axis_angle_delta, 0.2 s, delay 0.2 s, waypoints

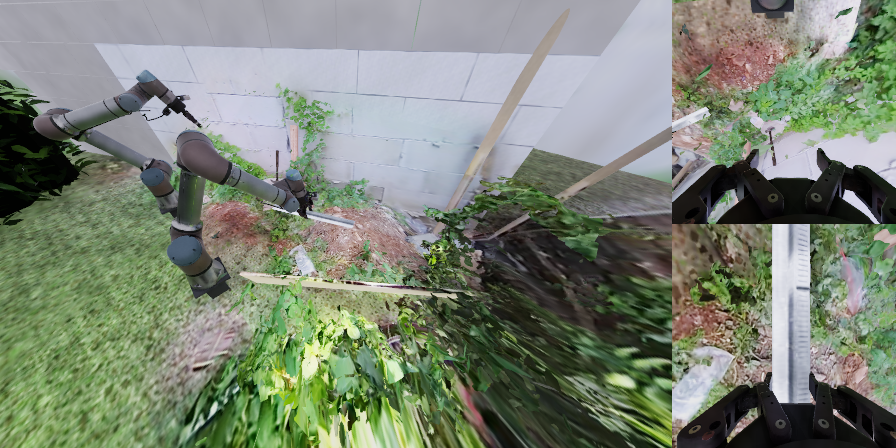R 633 -350 134, 16 -8 -98, 92 38 12, 57. L 379 428 540, 47 -2 -88, 2 100 -1, 88. Camera 137 -1172 998, 47 52 -71, 74 -67 0

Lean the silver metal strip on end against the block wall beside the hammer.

right position: -0.1 5.3 3.6; rotation: -0.29 -0.13 0.95 7.0; gripper: 1.8
